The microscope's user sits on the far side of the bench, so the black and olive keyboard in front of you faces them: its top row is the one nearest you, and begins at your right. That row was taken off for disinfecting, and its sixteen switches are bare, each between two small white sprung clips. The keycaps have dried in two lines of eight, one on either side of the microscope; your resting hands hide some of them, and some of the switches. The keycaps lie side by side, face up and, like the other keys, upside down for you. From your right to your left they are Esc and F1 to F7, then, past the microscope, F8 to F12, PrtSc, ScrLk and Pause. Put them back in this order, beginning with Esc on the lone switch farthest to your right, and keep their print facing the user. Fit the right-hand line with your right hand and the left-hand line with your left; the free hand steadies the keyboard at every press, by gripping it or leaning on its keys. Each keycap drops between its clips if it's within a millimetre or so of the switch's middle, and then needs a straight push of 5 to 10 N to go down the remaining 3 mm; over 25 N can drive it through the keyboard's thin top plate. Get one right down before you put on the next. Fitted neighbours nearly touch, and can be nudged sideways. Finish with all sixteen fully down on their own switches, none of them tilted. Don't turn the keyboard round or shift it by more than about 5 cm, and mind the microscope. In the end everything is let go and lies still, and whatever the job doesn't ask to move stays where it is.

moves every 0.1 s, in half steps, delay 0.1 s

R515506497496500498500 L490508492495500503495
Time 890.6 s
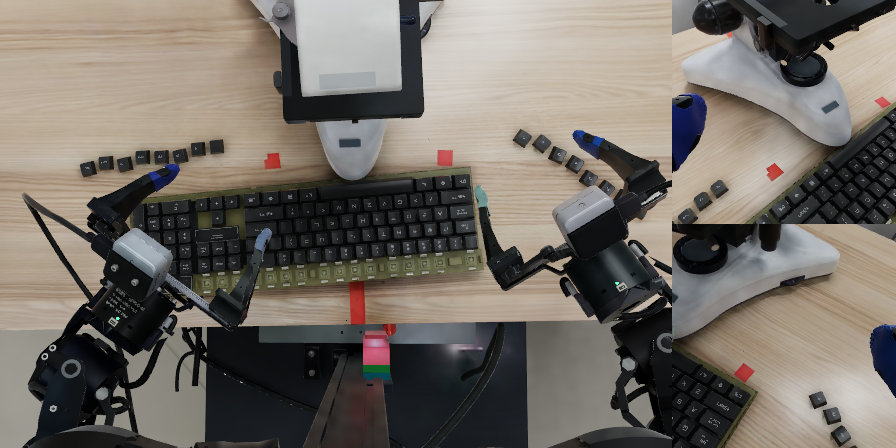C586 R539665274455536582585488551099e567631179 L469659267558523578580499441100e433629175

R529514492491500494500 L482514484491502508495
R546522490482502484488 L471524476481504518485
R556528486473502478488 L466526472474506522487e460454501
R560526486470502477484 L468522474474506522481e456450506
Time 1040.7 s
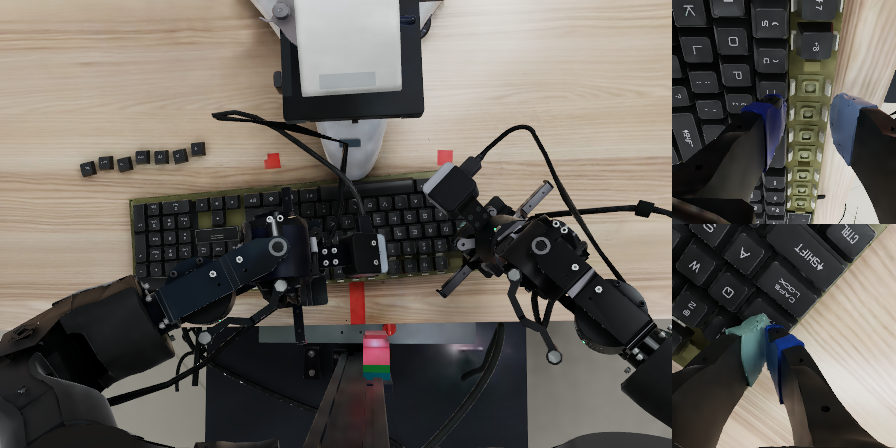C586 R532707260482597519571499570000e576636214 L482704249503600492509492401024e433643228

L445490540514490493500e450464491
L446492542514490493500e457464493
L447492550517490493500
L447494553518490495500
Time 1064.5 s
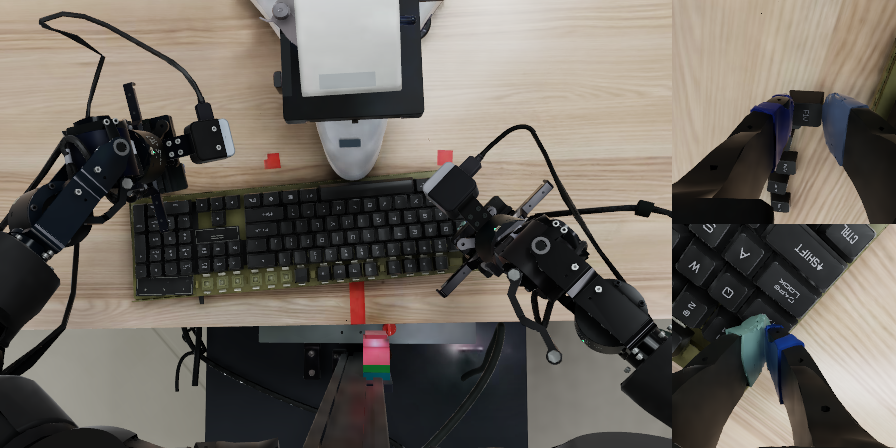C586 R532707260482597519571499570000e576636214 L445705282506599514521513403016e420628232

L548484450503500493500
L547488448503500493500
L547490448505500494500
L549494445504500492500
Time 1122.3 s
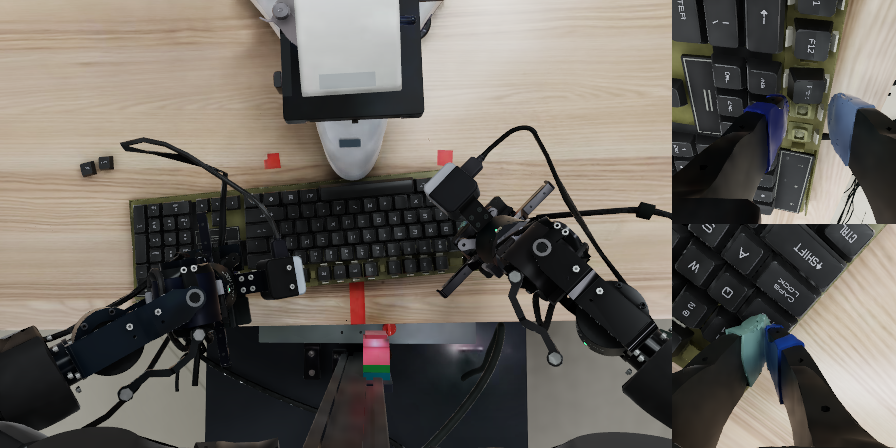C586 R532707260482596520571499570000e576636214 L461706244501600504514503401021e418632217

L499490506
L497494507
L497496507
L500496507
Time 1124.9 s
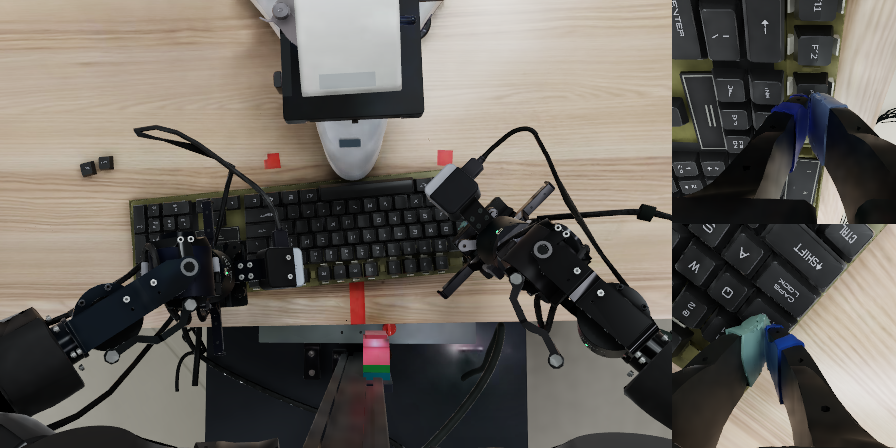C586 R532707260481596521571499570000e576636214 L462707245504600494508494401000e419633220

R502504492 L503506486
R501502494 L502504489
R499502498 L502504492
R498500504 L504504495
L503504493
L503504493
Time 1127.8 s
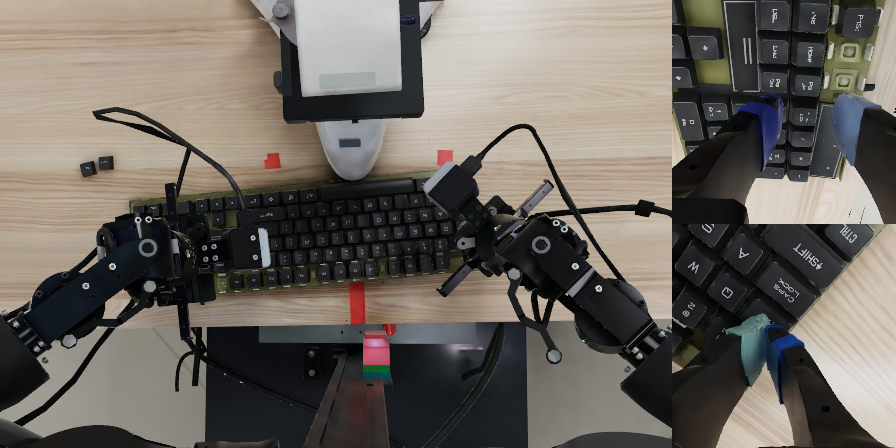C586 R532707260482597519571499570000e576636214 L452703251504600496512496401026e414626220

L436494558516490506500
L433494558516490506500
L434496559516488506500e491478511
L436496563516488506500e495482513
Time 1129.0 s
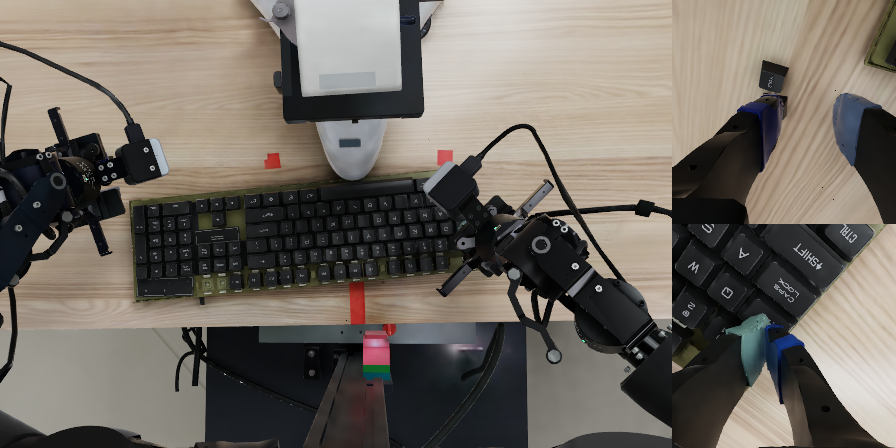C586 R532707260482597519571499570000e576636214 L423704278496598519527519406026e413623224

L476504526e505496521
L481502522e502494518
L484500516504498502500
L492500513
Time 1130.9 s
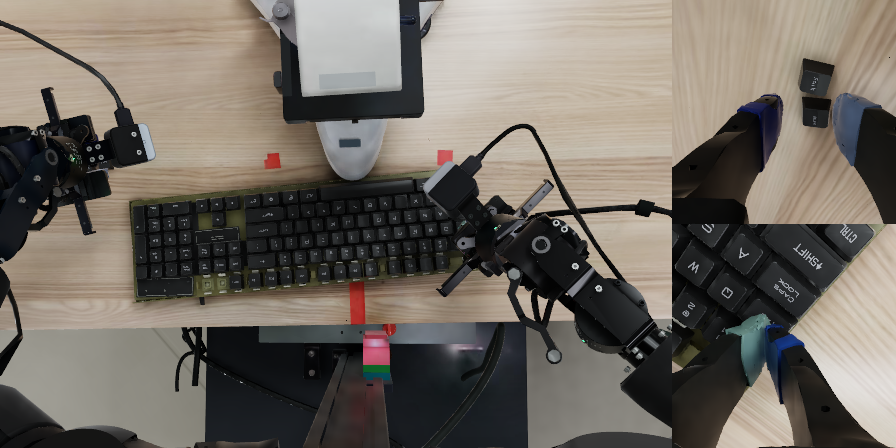C586 R532707260482597519571499570000e576636214 L419708284497598518519518404026e417625231

L499526496491520501500
L498520497492516503500
L497512499496510501500
L498508501
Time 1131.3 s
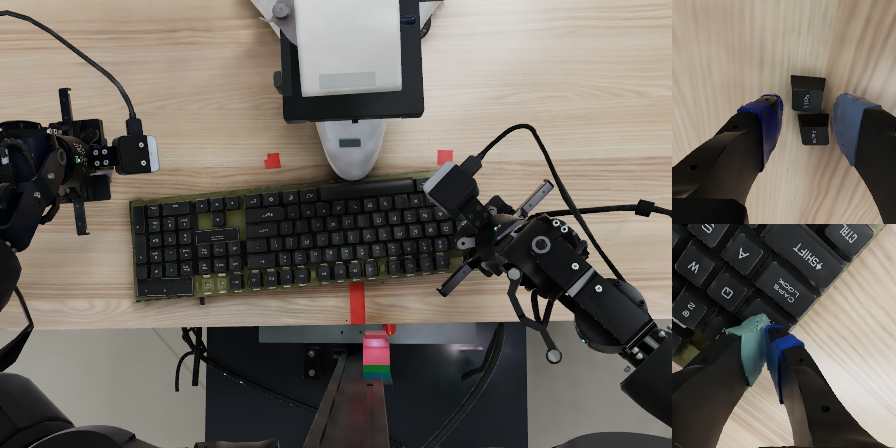C586 R532707260482597519571499570000e576636214 L419712283499599514506514401026e419626234

L497504499
hold
L500502500500502500485
L500502500500502500485
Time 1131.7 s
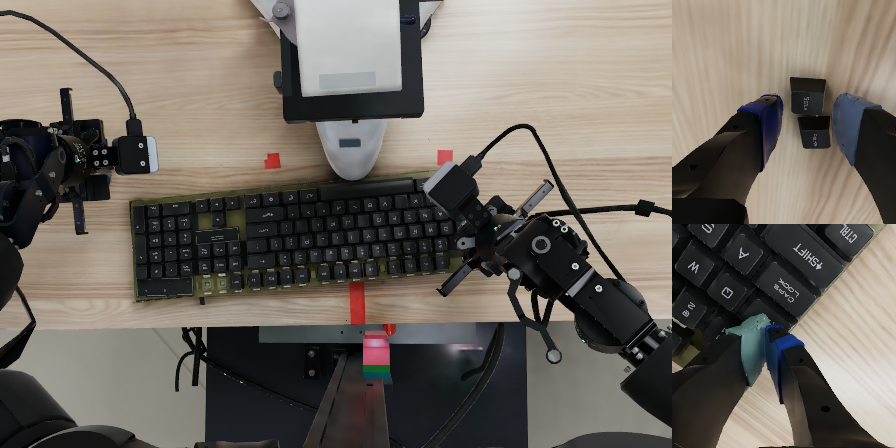C586 R532707260482597519571499570000e576636214 L419713283499599513505513401023e420627235

L500500500498500501491e503508493
Le501508494
hold
hold
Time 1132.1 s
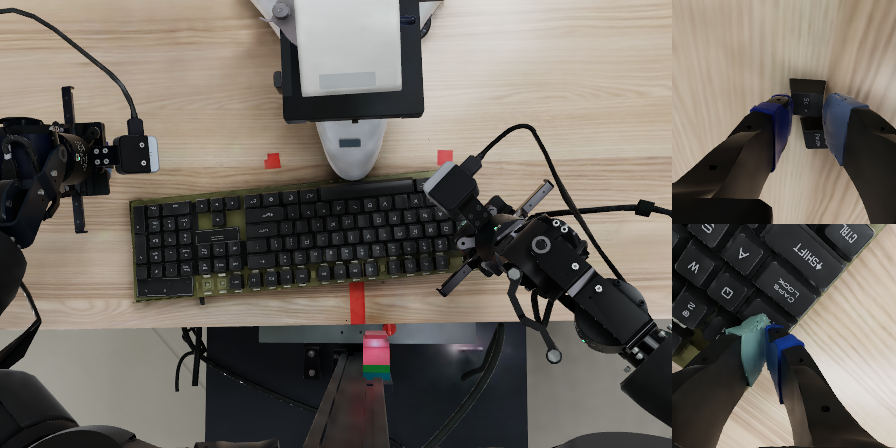C586 R532707260482597519571499570000e576636214 L419713283499599513504513401016e420627234

L496486498500500500506
L498472497
L508454487
L523444480503498498500
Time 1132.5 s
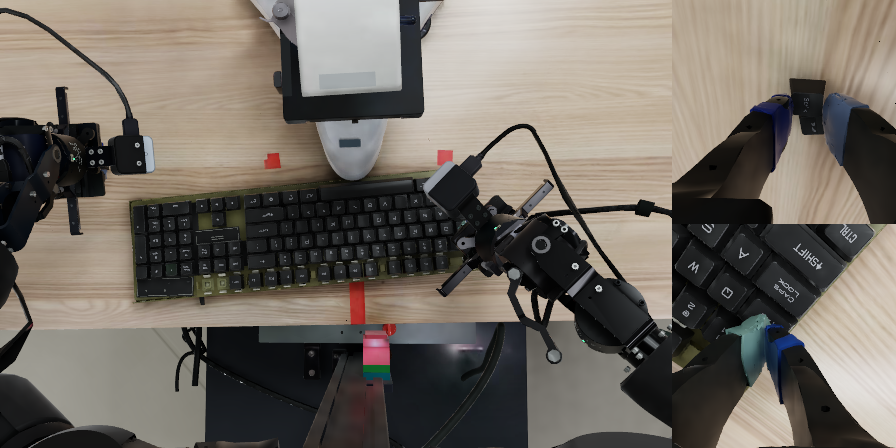C586 R532707260482597519571499570000e576636214 L419709282498599512506512401016e417625231

L540458463504496495500
L549474452504496495500
L550486449504496495500
L549488452504496495500
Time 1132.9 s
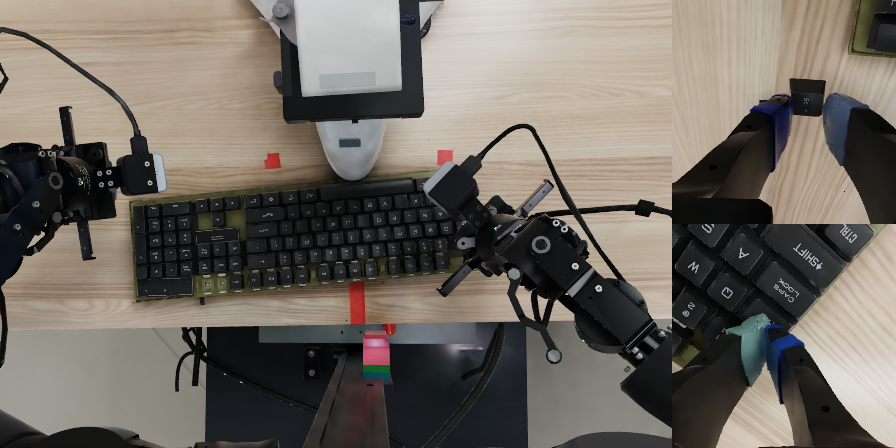C586 R532707260482597519571499570000e576636214 L427703273500599514511514402016e412621224

L549490452504496495500
L553492450504496495500
L553494450504496495500
L556494450504496495500
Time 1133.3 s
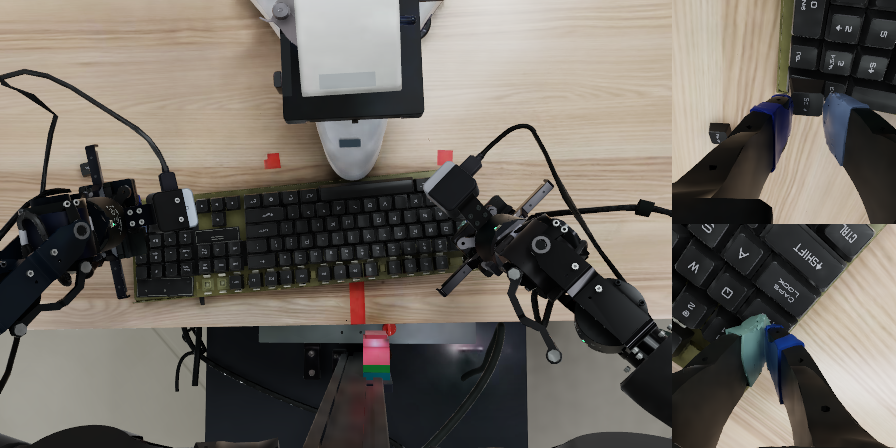C586 R532707260482597519571499570000e576636214 L435703264502599516516516403016e410619219

L557494452504494495500
L559498448504496495500
L560498449502496496500
L556498455501496494500
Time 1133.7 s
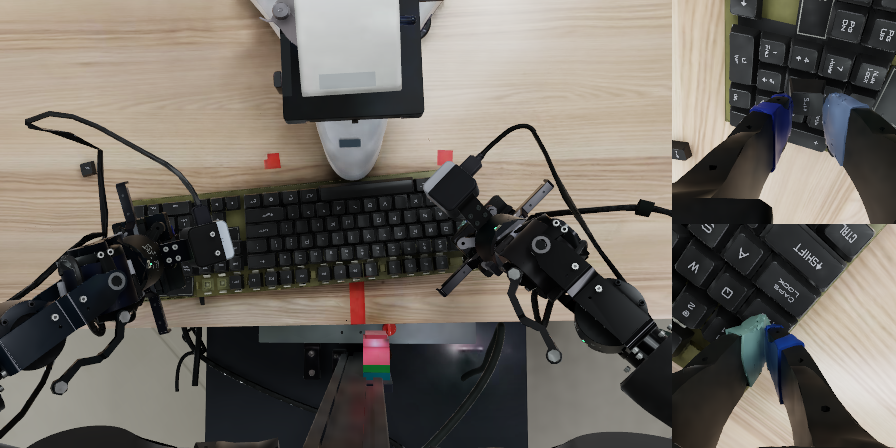C586 R532707260482597519571499570000e576636214 L446702254503598519523518404016e410619216

L541498475
L531498479
L528498481
L533500477
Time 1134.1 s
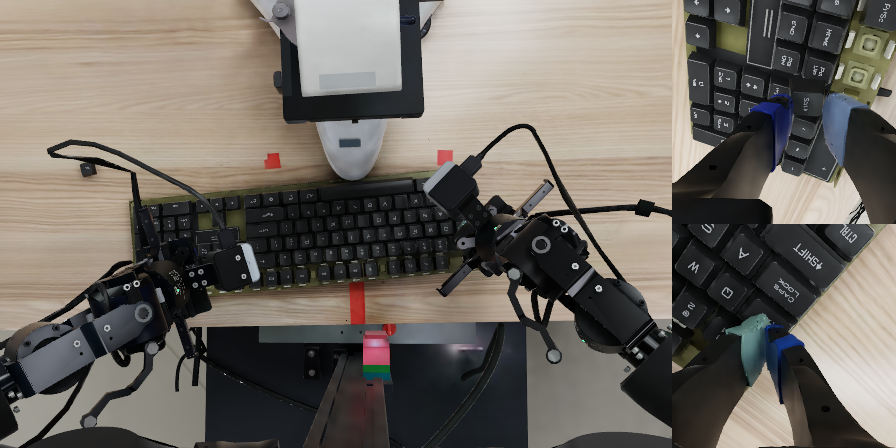C586 R532707260482597519571499570000e576636214 L452702249504598520525518405016e411621215

L525500483
L521498488e507516486
L519498492e506514484
L513496501
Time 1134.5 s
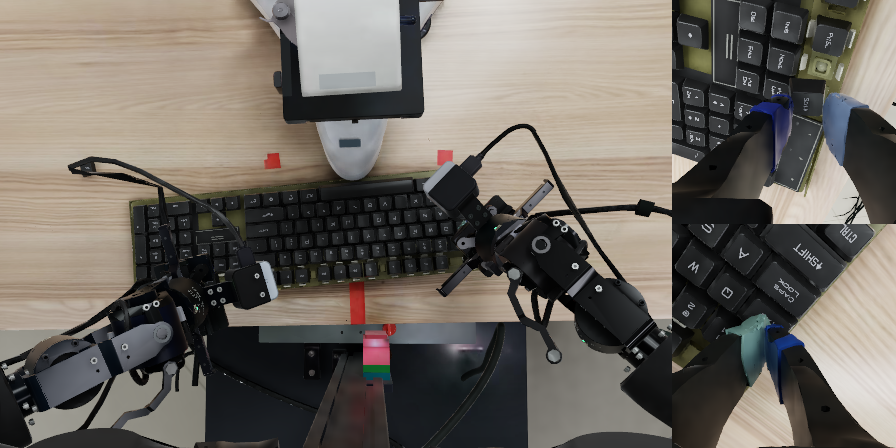C586 R532707260482597519571499570000e576636214 L457703245505598518524517404016e412624214

L506500505498506501500
L503506508492510503500
L502510511492512503500
L496510512493512505500
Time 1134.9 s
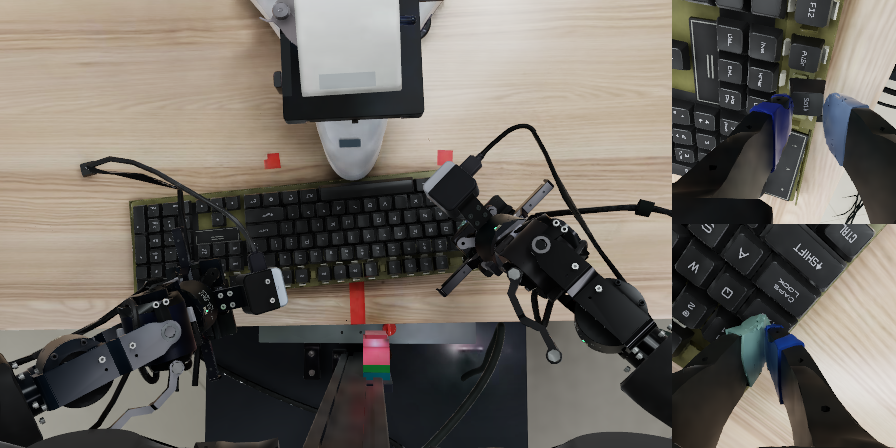C586 R532707260482597519571499570000e576636214 L458704244506599513518512402016e413626214

L497504509496508505500
L498500511
L500500507
L499500506
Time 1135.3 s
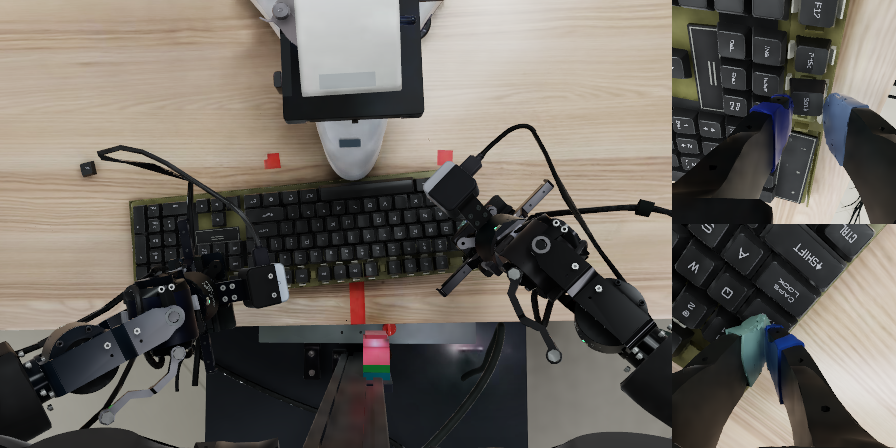C586 R532707260482597519571499570000e576636214 L458705244504599510515510402016e414627215

L499498506
L499498506
L499498506
L499498506
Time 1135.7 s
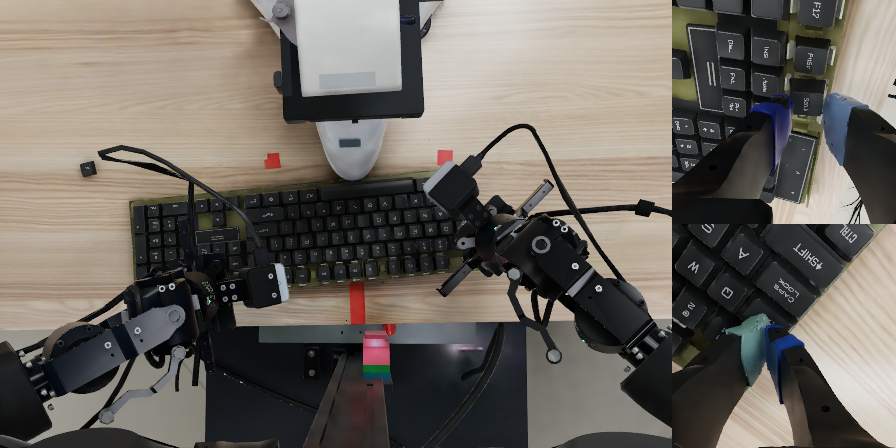C586 R532707260482597519571499570000e576636214 L458705244504599510515509402016e414627215

L499498503
L501498504
L499500503
L499500503
hold
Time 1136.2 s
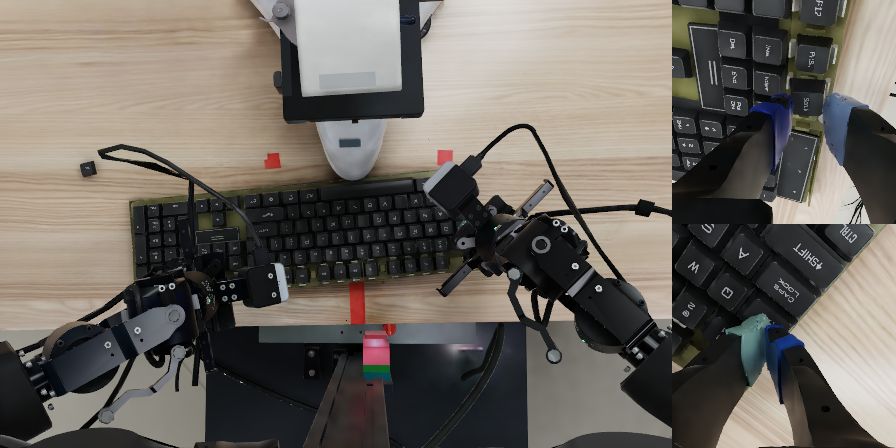C586 R532707260482597519571499570000e576636214 L458705244504599510514510402016e414627215

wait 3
L501504497497502499500
L499508496495506503500
L501508497493506505500
L499506498492506503500
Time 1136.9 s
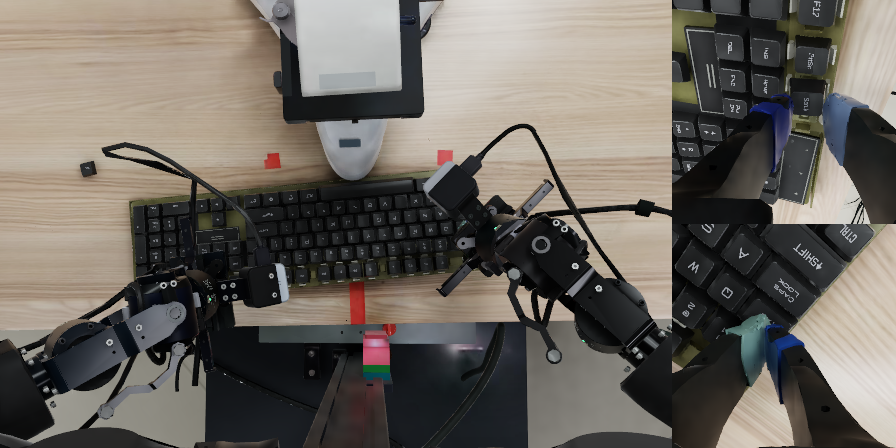C586 R532707260482597519571499570000e576636214 L458706245503600508512508401016e415628215

R501502497 L498506497494504502500
R501502494 L498506497
R503504491 L499504496497504502500
R504506488 L499504496495504503500
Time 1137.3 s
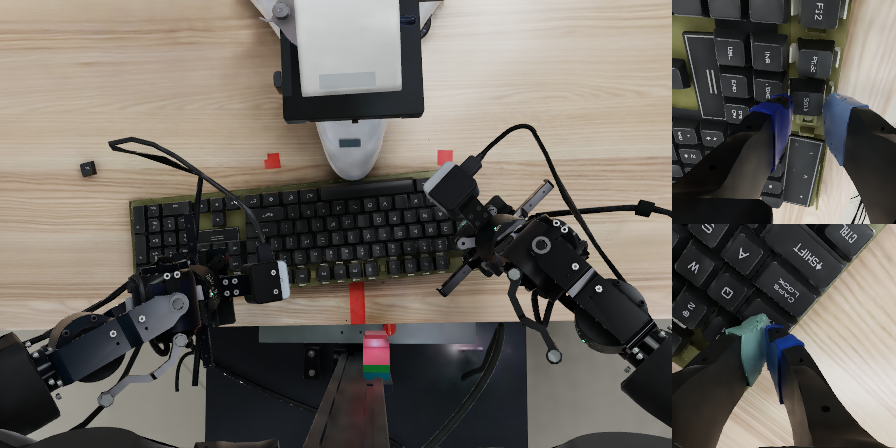C586 R532707260482596519571499570000e576636214 L458706245502600506510506401016e415629216

R504506488 L499506496
R504506488 L501506494
R504506488 L498504494
R504506488 L499502496
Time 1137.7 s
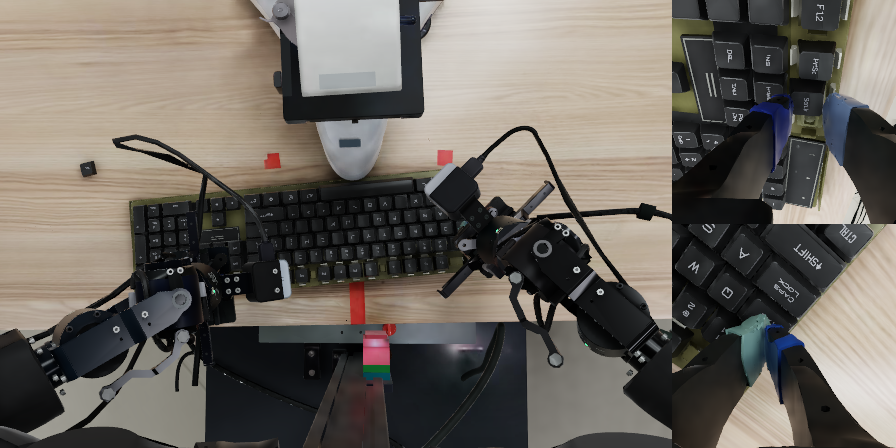C586 R532707260481596521571499570000e576636214 L458707245502600505509505401016e416629217

R504506488 L499502496497502499514
R504506488 L499502496
R504506488 L499502496e502504492
R504506488 L501502497500500500492e502504492
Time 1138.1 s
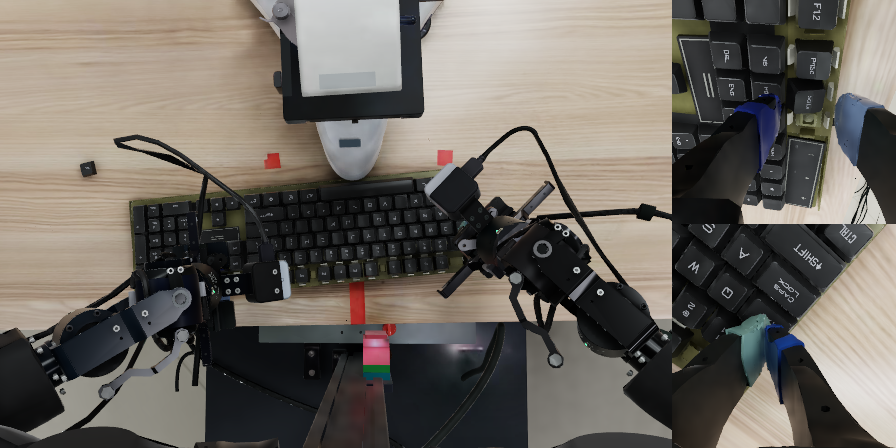C586 R532707260481596521571499570000e576636214 L458707244502600504508503400029e416629217

R504506488 L502500499500500500491
R504506488 L499500503500500500494
R504506488
R504506488
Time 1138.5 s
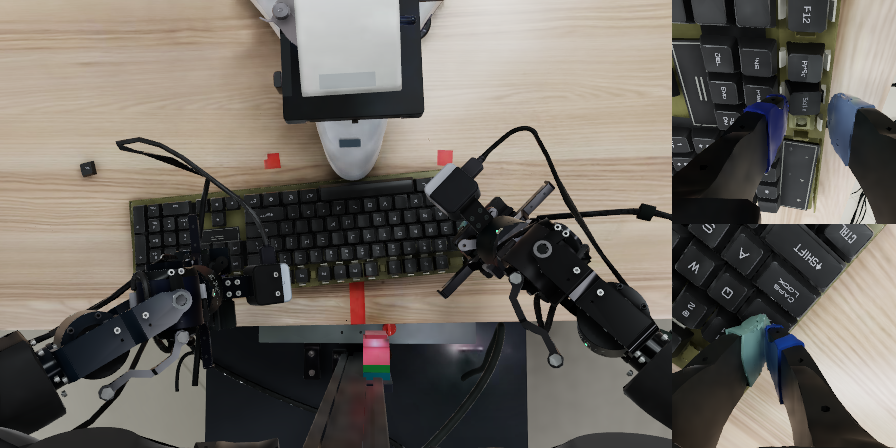C586 R532707260481596521571499570000e576636214 L458707244502600503508503400021e416630216

R504506488
R502504492 L501494502
R501502494 L501492502
R501502497 L498488501
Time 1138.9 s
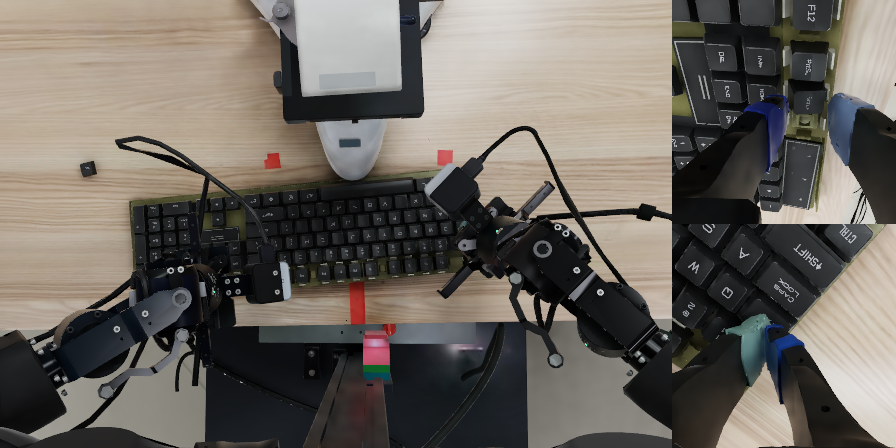C586 R532707260481596521571499570000e576636214 L458707244501600504508503400021e416630216

R498500501 L500484500
L497486502
L498492501
L498496501
